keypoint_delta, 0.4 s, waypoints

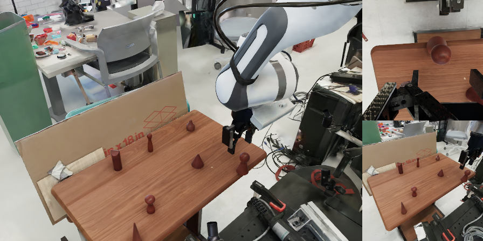R 174 624 705, 0 100 0, -77 0 -64, 71. Camera 713, 0 60 80, 100 0 0

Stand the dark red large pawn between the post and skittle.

R514496484497501497504500502
